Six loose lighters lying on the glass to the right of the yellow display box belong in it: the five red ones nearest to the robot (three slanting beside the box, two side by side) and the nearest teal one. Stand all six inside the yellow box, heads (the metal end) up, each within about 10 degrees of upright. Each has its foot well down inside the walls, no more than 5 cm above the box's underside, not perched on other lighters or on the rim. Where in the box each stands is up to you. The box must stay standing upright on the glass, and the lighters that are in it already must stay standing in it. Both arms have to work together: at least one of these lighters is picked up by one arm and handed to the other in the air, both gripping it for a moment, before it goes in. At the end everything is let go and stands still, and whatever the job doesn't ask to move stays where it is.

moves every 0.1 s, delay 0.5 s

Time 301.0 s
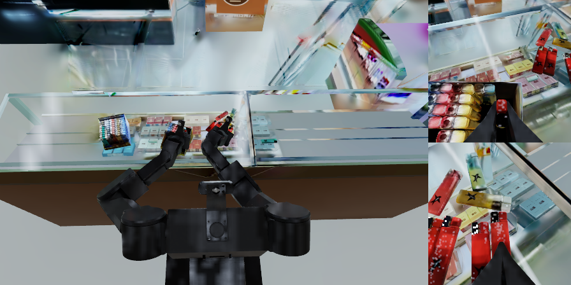C561 R520793428539570560583501444000e541764343 L467780420526556578595500468009e398750331

R514502486497501498500 L495493500
R512487488497501498500 L494489500
R509485495 L496488500
R498477497503497498533 L494482501
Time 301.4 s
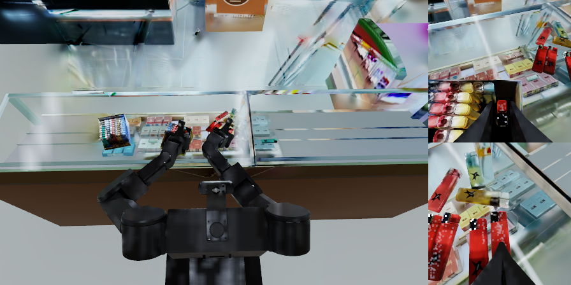C561 R521793426537570561583504445000e543766341 L467781420527556578595500468020e398751331

R486470492503494498533 L492477500
R485476496503493499524e498503496 L490465499
R494487500504496499506e495507490 L488458497502499500500
R499498496 L489459499502498499500e490491499
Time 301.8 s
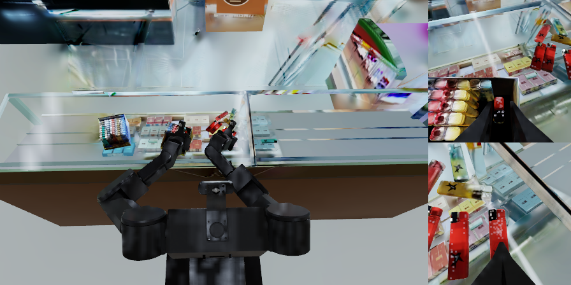C561 R524793421538573556583500444000e549766341 L468781419527558577594500467021e398750331

R494508494 L482462499501495498500e490493496
R496510499 L474466498500492498500
R498512499 L474470496500493498500
R499509497 L472475498500493499500
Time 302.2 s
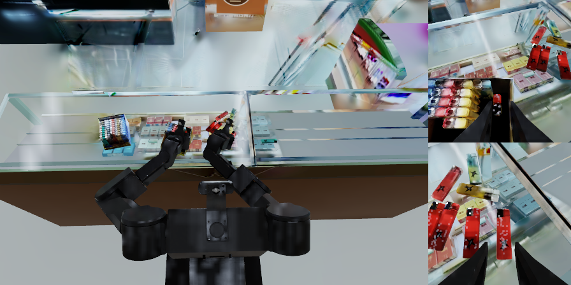C561 R521785419537571560586499449031e551766342 L467775417527560576594500467021e396749331

R500506497 L477480499500494499500
R500503498 L480483500500494499500
R500503498 L482484501500495499500
R500503498 L484485502501496499500
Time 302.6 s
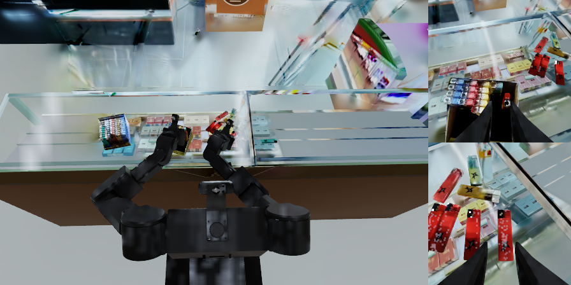C561 R520787419536570562586501449032e550767340 L461764415522561576597497474021e394746330

R500503498 L485486502501497500500
R500502498 L486487501500497500500
L486487501501497500500
L487486501501497500500
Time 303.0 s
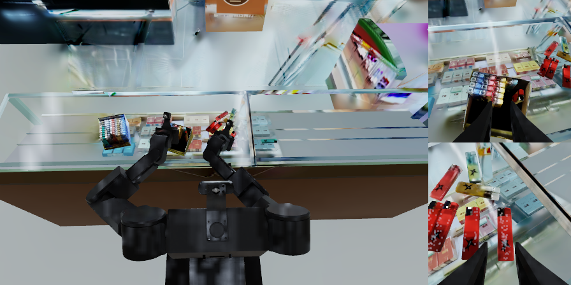C561 R520788419536570562586500449032e549768340 L454760413517563576598494483021e391744329

L487488501500497500500
L490488502
L491489502
L493491502
